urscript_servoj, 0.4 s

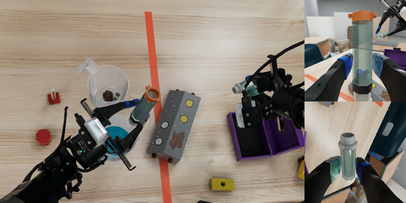R joints 33 67 -63 115 -14 28 -28, 315 -156 194, 64 22 -73, 66 33 68, 19. L joints -15 -37 62 55 -20 -21 -76, 265 75 188, 51 -80 32, -84 -54 -1, 27. Camera 1 202 865, 37 -20 -91, -8 -98 18
servoj([0.5757, 1.1647, -1.0921, 2.0071, -0.2399, 0.4964, -0.4941]) # right
rq_move(202) # right
servoj([-0.2580, -0.6491, 1.0752, 0.9561, -0.3424, -0.3634, -1.3192]) # left
rq_move(180) # left

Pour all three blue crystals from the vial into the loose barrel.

servoj([0.5393, 1.0533, -1.1908, 1.9751, -0.0784, 0.4863, -0.7098]) # right
rq_move(255) # right
rq_move(255) # left
